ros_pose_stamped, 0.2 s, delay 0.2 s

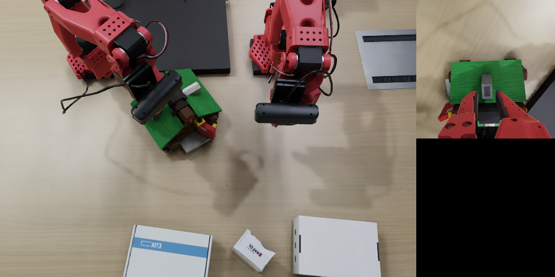R 132 -53 102, 1 -1 -100, -87 -49 0, 23. L 163 172 83, 9 0 -100, -25 97 -2, 25. Camera 408 37 641, -36 1 -93, 4 100 -1
right_pose: {position: {x: 0.1320, y: -0.0530, z: 0.1015}, orientation: {x: 0.864, y: -0.503, z: 0.006, w: 0.001}}
right_gripper: {position: 0.0233}
left_pose: {position: {x: 0.1632, y: 0.1724, z: 0.0834}, orientation: {x: -0.128, y: 0.991, z: -0.006, w: 0.044}}
left_gripper: {position: 0.0246}

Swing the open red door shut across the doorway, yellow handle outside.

right_pose: {position: {x: 0.1504, y: -0.0997, z: 0.1028}, orientation: {x: 0.798, y: -0.601, z: 0.018, w: -0.038}}
right_gripper: {position: 0.0232}
left_pose: {position: {x: 0.1629, y: 0.1715, z: 0.0829}, orientation: {x: -0.516, y: 0.855, z: -0.021, w: 0.034}}
left_gripper: {position: 0.0251}
